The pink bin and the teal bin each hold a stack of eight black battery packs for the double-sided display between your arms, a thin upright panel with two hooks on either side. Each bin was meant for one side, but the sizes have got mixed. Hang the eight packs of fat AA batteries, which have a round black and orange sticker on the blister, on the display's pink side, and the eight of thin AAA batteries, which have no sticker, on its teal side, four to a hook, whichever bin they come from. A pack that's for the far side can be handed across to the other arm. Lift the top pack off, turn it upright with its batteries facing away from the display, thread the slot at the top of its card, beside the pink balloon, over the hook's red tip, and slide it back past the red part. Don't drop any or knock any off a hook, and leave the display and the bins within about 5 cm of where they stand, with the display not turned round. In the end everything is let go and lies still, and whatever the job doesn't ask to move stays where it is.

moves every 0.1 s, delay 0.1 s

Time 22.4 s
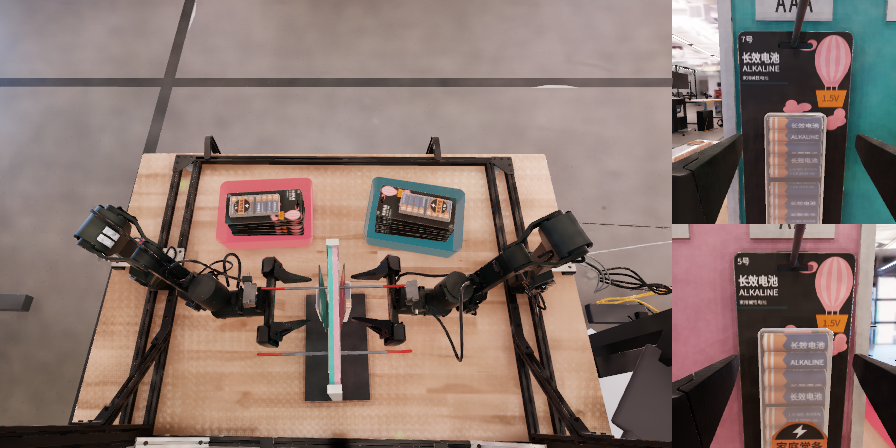C564 R502703306403477500500499600079 L482703307598481501501501400079

R513499501500500499500 L488503508488499506500
R511501504501500496500 L489504510485498506500
R509502507501500493500 L490504510485498506500
R508504509501501492500 L490504511486498505500
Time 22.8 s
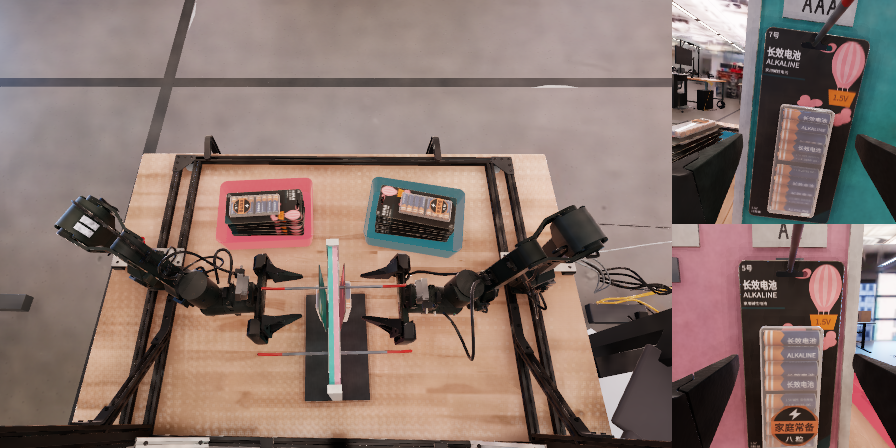C564 R507703307402481500500498600079 L477704310599488505503486401079

R508503510501501492500 L490505511486498505500
R507503511501500493500 L491505512487498504500
R507503512501500493500 L491505512487497504500
R507504511501501493500 L491505512487497504500
